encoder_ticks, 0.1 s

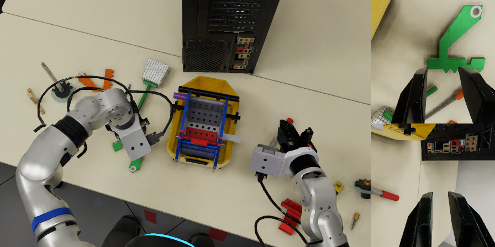R joints -38 -73 24 -15 -4 10 37, 378 -142 186, 76 42 -50, 50 11 86, 16. L joints -77 58 -72 25 -1 -28 -77, 304 165 60, -2 -13 -99, -68 73 -8, 33. Camera 81 -28 942, 31 10 -95, 30 -96 0
1612,1218,2318,1879,2003,2167,2473,16,1176,2713,1234,2329,2036,1726,1172,33

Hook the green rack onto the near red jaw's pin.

1611,1222,2315,1896,2001,2152,2467,15,1179,2716,1226,2330,2028,1728,1175,32
